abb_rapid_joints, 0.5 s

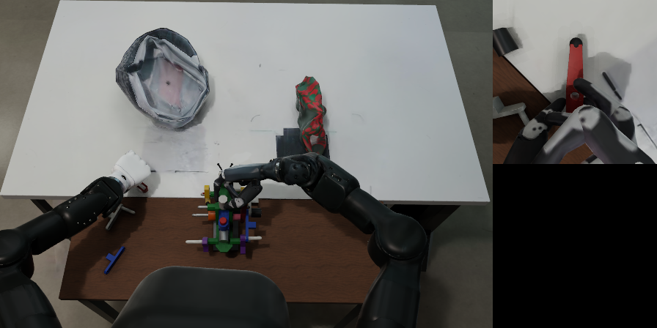R joints -76 -30 72 25 33 -5 36, 440 32 172, -73 64 -25, 66 76 1, 18, tips -74 91 151, -80 133 160, -83 101 130, -110 121 131, -96 103 84. L joints -64 48 -85 18 34 12 -14, 562 282 24, -3 -3 -100, 81 -59 -1, 18, tips 65 99 154, 69 141 158, 74 111 130, 101 133 132, 88 112 84. Camera 28 -40 1102, 49 2 -87, 5 -100 1
T_ROB_R: MoveAbsJ [-75.9,-30.1,72.4,24.7,33.3,-4.6,35.9], vmax, fine, tool0;
T_ROB_R: g_MoveTo 18.2;
T_ROB_R: Set_thumb [-74.0,91.5,150.9];
T_ROB_R: Set_index [-80.1,133.3,160.1];
T_ROB_R: Set_middle [-82.7,101.5,129.6];
T_ROB_R: Set_ring [-110.3,120.9,130.8];
T_ROB_R: Set_little [-96.5,103.3,84.4];
T_ROB_L: MoveAbsJ [-64.0,48.2,-85.0,17.9,34.5,11.7,-13.9], vmax, fine, tool0;
T_ROB_L: g_MoveTo 18.3;
T_ROB_L: Set_thumb [64.9,99.3,153.8];
T_ROB_L: Set_index [68.6,141.3,158.4];
T_ROB_L: Set_middle [73.8,110.9,130.1];
T_ROB_L: Set_ring [101.2,132.7,132.2];
T_ROB_L: Set_little [88.4,111.7,83.6];

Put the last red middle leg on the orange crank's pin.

T_ROB_R: MoveAbsJ [-76.0,-30.1,72.6,24.5,33.3,-3.5,35.7], vmax, fine, tool0;
T_ROB_R: g_MoveTo 0.0;
T_ROB_R: Set_thumb [-74.1,91.0,151.0];
T_ROB_R: Set_index [-80.1,133.0,160.0];
T_ROB_R: Set_ring [-110.3,120.8,130.8];
T_ROB_L: MoveAbsJ [-66.8,56.9,-68.3,3.9,19.2,13.1,-26.8], vmax, fine, tool0;
T_ROB_L: g_MoveTo 0.0;
T_ROB_L: Set_middle [73.7,110.9,130.0];
